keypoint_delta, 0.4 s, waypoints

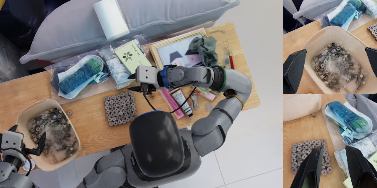R -32 1068 242, -87 50 -1, -1 0 100, 30. L -321 1012 87, 19 58 80, 97 -1 -22, 82. Camera 1205, 0 98 19, 100 0 0

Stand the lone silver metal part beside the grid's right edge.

R326534486570551443535551426
